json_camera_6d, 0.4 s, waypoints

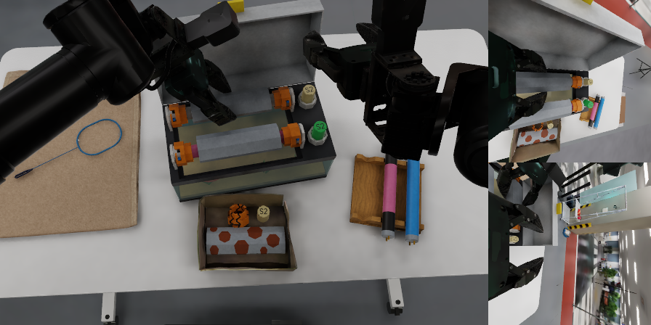R 144 -208 658, -15 -63 76, 98 -16 7, 66. L -27 -110 798, 50 29 81, 18 89 -43, 52. Camera 824, -1 -41 -91
{"right": {"position": [0.144, -0.208, 0.658], "rotation": [-0.077, -0.764, -0.641, 0.985, -0.158, 0.070], "gripper": 0.066}, "left": {"position": [-0.027, -0.110, 0.798], "rotation": [0.844, -0.364, -0.394, 0.183, 0.886, -0.426], "gripper": 0.052}}

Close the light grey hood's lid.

{"right": {"position": [0.144, -0.208, 0.658], "rotation": [-0.076, -0.763, -0.642, 0.985, -0.157, 0.069], "gripper": 0.067}, "left": {"position": [-0.029, -0.109, 0.799], "rotation": [0.845, -0.365, -0.392, 0.186, 0.886, -0.424], "gripper": 0.064}}
